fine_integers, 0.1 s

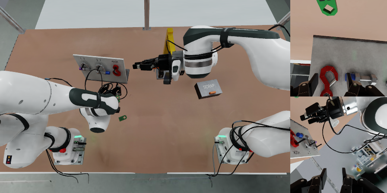R 324 67 378, 6 97 -24, -73 20 65, 34. L 342 243 125, 90 -3 -43, 1 100 -5, 58. Camera -53 19 935, 36 1 -93, -1 -100 -1
32364,6679,37832,-8082,19640,14983,3420,34176,24308,12541,-205,20163,-546,5813

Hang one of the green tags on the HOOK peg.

32363,6679,37832,-8085,19637,14989,3427,34190,21037,13536,-501,22410,-477,5874
